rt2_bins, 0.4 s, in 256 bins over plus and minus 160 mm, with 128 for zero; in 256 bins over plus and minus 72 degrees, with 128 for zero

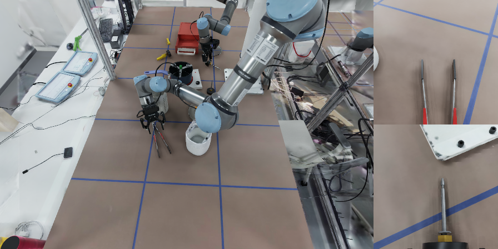R 246 -182 41, -23 10 -97, 41 91 0, 79. L 574 508 65, -25 55 -80, 91 41 0, 75. Camera 369 1119 1017, 3 -57 -82, -100 -4 0

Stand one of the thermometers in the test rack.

0 128 128 126 128 128 128 23 128 128 128 128 128 128 37
